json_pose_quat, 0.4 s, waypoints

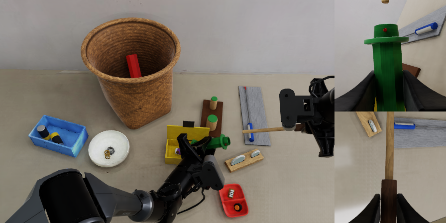R 367 -338 201, 34 -6 -94, 94 -4 34, 15. L 382 -129 89, 82 -55 -14, -43 -43 -80, 26. Camera -15 -27 723, 63 1 -78, 2 -100 0
{"right": {"position": [0.367, -0.338, 0.201], "rotation": [0.140, 0.715, 0.677, 0.105], "gripper": 0.015}, "left": {"position": [0.382, -0.129, 0.089], "rotation": [0.112, -0.544, 0.524, -0.645], "gripper": 0.026}}

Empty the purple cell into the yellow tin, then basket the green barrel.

{"right": {"position": [0.426, -0.332, 0.146], "rotation": [0.106, 0.894, 0.399, 0.174], "gripper": 0.000}, "left": {"position": [0.393, -0.116, 0.206], "rotation": [0.054, -0.606, 0.456, -0.649], "gripper": 0.000}}
